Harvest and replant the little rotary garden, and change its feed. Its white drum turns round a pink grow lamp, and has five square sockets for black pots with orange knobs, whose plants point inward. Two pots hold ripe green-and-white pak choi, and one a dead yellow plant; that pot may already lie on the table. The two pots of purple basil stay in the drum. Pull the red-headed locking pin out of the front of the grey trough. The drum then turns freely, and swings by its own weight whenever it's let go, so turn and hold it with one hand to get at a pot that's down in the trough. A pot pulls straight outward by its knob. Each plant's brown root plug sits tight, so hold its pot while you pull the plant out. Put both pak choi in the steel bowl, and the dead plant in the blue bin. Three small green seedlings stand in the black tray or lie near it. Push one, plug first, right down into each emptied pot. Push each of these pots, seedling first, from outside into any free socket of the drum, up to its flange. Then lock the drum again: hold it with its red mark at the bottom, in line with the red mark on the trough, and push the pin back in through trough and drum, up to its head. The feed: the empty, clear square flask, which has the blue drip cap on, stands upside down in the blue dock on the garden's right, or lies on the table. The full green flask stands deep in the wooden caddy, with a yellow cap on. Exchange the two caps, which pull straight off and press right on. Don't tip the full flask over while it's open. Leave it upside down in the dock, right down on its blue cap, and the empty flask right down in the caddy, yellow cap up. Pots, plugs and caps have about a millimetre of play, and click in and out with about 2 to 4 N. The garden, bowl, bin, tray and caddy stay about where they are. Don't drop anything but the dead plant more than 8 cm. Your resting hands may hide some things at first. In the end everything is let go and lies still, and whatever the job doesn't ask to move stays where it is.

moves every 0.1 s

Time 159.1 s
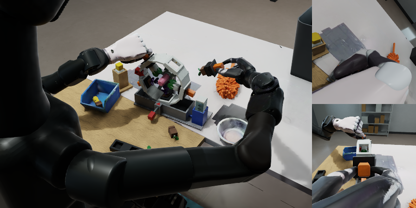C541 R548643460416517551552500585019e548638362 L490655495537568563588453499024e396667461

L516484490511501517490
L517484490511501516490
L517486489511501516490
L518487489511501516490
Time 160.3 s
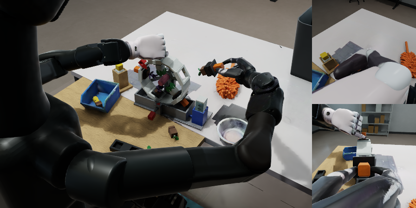C541 R548643460416517551552500585019e548638362 L500649489511560579599492492024e412646469

hold
hold
R496503503
R492505505500500498490
R483511510500501497490
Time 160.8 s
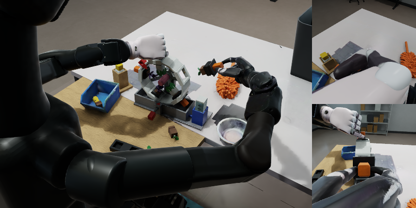C541 R547643462417519553554498584019e548639362 L500649489511560579599492492024e412646469

R474514515499501497490
R471519515
R473519513
R479517511
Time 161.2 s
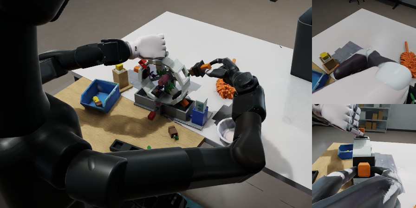C541 R538649467418521553554497584019e546642365 L500649489511560579599492492024e412646469

R481515509
R486511507
R489509505
R492508504
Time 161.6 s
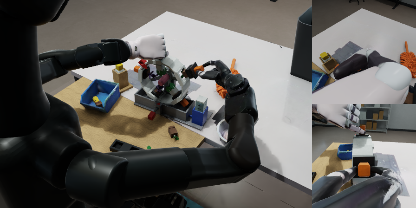C541 R534652469418521553554498584019e544645367 L500649489511560579599492492024e412646469

R493507503e500498501
R495505502e501497500
R497502500
R500496501
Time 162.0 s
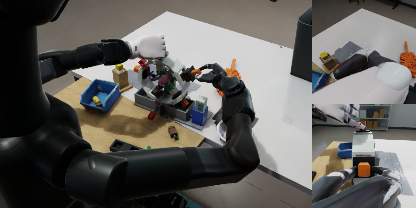C541 R532655470418522553554500584019e544645367 L500649489511560579599492492024e412646469

R500497500
R499498500
R499498500
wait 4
R498501501
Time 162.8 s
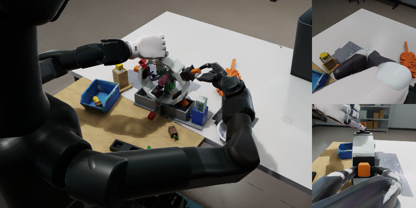C541 R531655470418521552554499584019e544645367 L500649489511560579599492492024e412646469

R495502501500501500490
R495504503
R496506504
R498507505
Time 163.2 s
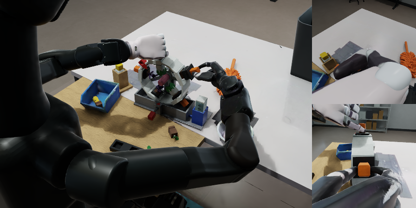C541 R531654471418521554554498584019e544645368 L500649489511560579599492492024e412646469

R496508505
R494507504
R492508503e500498501
R493507502e501497501
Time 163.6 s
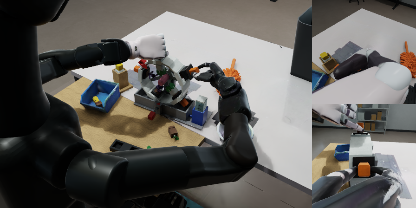C541 R530655472419520555556498583019e544645368 L500649489511560579599492492024e412646469

R494508500
R494507500
R494507500
R494507500
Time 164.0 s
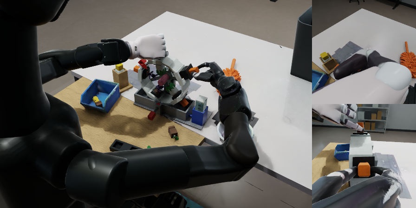C541 R530655472419520555556498583019e544644368 L500649489511560579599492492024e412646469

R494505500
R494504501
R495504501
R495504500
R495504500
R495504500
R495504500
R495504500
R495504500
R495504500
R495504500
R499501498
R503499496
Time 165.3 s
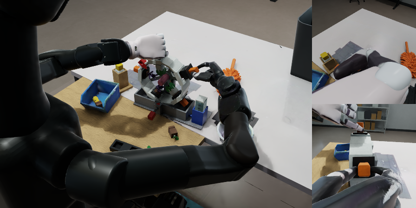C541 R530655473419521555556497583019e544644369 L500649489511560579599492492024e412646469

R505496492
R508494489
R506494493
R504497496
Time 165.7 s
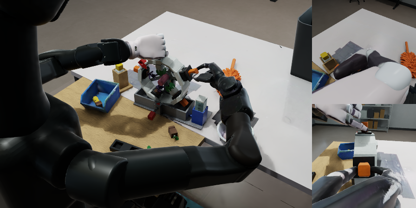C541 R529655470418522552553498585019e545643367 L500649489511560579599492492024e412646469

R503500501
R504501503
R502502505e500495503
R500503505e500495504
